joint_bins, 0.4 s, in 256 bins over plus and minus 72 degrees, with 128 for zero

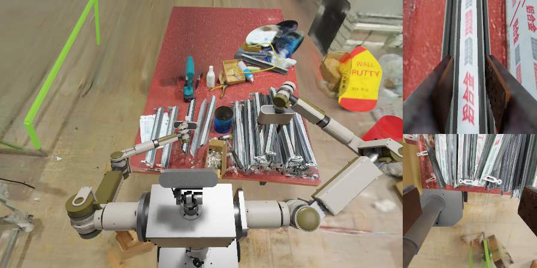R joints 25 38 -104 -70 -105 -125, 433 -375 373, 1 0 -100, -2 -100 0, 84. L joints 25 89 -58 -31 57 -69, 709 53 49, 63 -7 -77, -11 -99 1, 25. Camera -173 -36 1279, 54 0 -84, -1 -100 -1

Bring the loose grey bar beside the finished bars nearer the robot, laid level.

128 128 128 128 128 128 255 127 128 127 127 129 128 0
